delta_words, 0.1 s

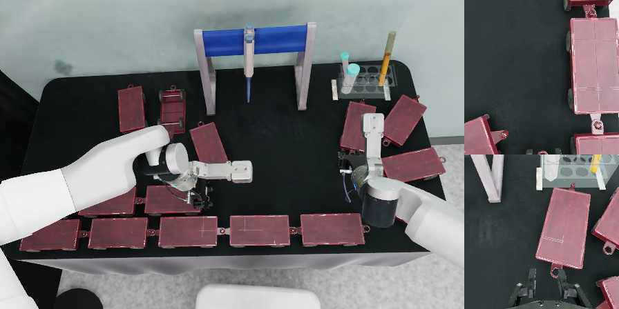R 254 811 345, 5 70 71, 100 0 -7, 30. L -122 822 241, 23 97 0, 0 0 -100, 31. Camera 886, -6 92 40, 100 7 0

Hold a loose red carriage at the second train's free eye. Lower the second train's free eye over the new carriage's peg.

R right 8 down 1 away 2 cw 6 open 1 L open 1
